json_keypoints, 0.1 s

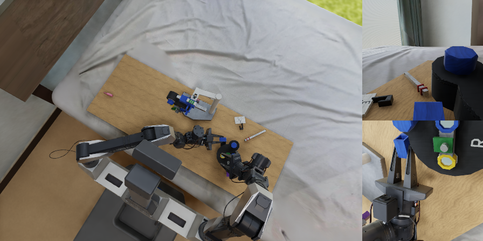R 289 -238 213, 14 65 -75, -76 -41 -50, 48. L 400 -201 71, 48 -84 -25, -87 -49 -6, 22. Camera 148 -81 1229, 20 11 -97, 49 -87 0
{"right": {"points": [272.0, -316.3, 302.8, 314.9, -224.6, 229.9, 263.0, -252.3, 196.1]}, "left": {"points": [342.4, -100.2, 100.3, 382.1, -211.2, 69.5, 418.9, -190.7, 72.1]}}

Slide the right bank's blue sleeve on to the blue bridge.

{"right": {"points": [288.9, -309.6, 287.3, 327.5, -211.9, 220.0, 263.2, -223.0, 201.3]}, "left": {"points": [335.2, -65.2, 123.4, 390.6, -167.3, 92.0, 407.4, -156.6, 93.0]}}
